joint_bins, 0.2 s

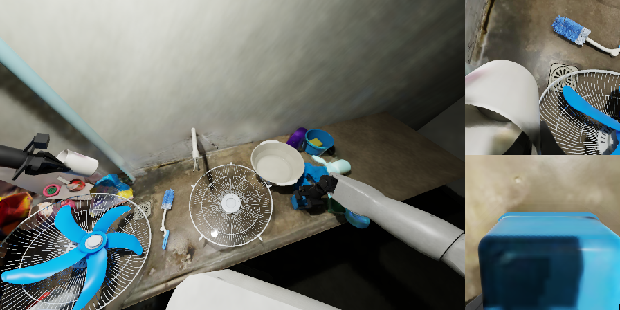R joints -53 -49 89 84 4 -9 59, 523 -221 28, -8 19 -98, 92 39 0, 70. L joints -48 50 69 -97 2 19 99, 257 711 382, 33 -37 -87, -71 -70 2, 6. Torso joints -47. Base. Head 15 52. Camera 143 73 811, 59 16 -79, 26 -97 0

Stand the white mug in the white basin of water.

128 128 128 128 128 128 128 83 127 127 128 117 138 139 121 0 128 128 128 128 128 128
